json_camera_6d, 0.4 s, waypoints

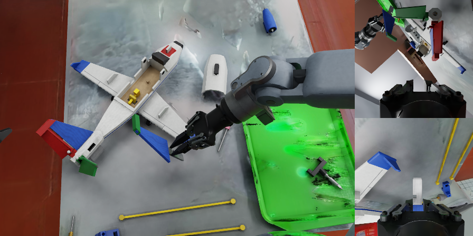R -9 78 814, -72 53 45, 14 75 -65, 20. L -375 31 716, 73 -54 42, -55 -10 83, 22. Camera 900, 0 -41 -91
{"right": {"position": [-0.009, 0.078, 0.814], "rotation": [0.680, 0.401, 0.614, 0.144, 0.748, -0.648], "gripper": 0.020}, "left": {"position": [-0.375, 0.031, 0.716], "rotation": [0.406, 0.835, 0.372, -0.555, -0.098, 0.826], "gripper": 0.022}}

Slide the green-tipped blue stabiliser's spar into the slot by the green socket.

{"right": {"position": [-0.066, 0.077, 0.811], "rotation": [0.540, 0.158, 0.826, 0.506, 0.724, -0.469], "gripper": 0.000}, "left": {"position": [-0.375, 0.031, 0.716], "rotation": [0.406, 0.835, 0.371, -0.555, -0.098, 0.826], "gripper": 0.022}}
